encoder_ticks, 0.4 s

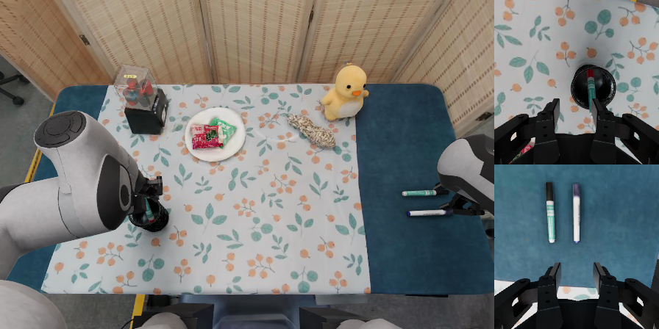R joints -35 -15 7 -152 3 137 11, 360 -445 187, 0 0 -100, -100 -6 0, 40. L joints 20 -32 -15 -163 -11 131 136, 330 289 202, -1 -1 -100, -24 97 0, 40. Camera 141 24 861, 40 2 -92, 3 -100 -1
1648,1880,2129,324,2079,3604,2173,40,2281,1682,1882,193,1928,3535,3591,40

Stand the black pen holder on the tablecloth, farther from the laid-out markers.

1648,1880,2129,324,2079,3604,2173,40,2278,1664,1883,187,1925,3530,3589,40
